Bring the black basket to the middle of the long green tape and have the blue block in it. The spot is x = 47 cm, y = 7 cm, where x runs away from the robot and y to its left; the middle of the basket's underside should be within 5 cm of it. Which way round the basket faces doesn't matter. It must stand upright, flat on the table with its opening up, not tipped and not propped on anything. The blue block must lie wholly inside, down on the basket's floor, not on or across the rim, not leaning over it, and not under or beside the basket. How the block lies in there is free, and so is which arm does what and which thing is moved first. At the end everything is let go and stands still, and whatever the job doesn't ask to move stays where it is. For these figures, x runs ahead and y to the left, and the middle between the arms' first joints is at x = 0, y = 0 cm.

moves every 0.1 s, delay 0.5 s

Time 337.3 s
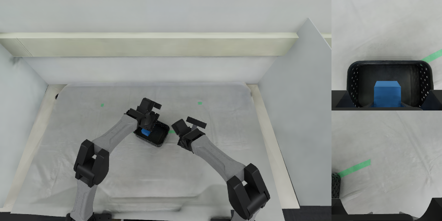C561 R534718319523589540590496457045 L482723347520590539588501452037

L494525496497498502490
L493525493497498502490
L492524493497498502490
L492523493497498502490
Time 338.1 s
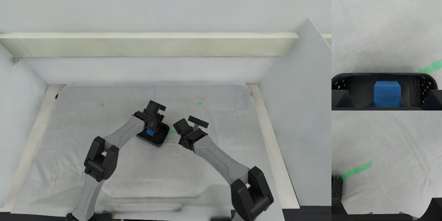C561 R534714319523588543590498456045 L487733350521589541588501453037

L492520492497499502490
L492516493497499502490
L492514493497499502490
L492514493497499502490
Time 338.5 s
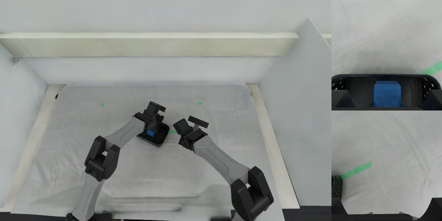C561 R535715319523588542590498456045 L487735350521589541588501453037

L492514493497499502490
L493512494
L495509496
L497504499
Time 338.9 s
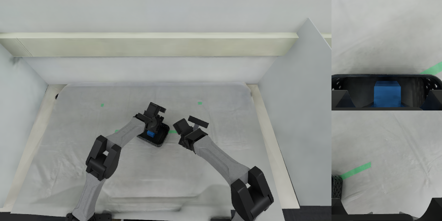C561 R535715319523588542590498456045 L487737350520589540588501453037

hold
hold
hold
hold
